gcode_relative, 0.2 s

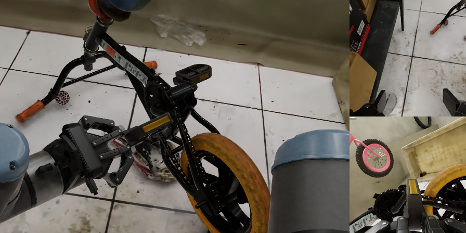R 472 -72 323, 55 -82 -17, -79 -45 -42, 20. L 381 382 424, 48 -3 -88, -3 -100 1, 87. Camera 4 -4 907, 65 -19 -74, -13 -98 14

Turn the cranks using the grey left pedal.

T1 G91 G1 X9.0 Y5.7 Z13.2 A-0.8 B-0.2 C1.0 S0.0
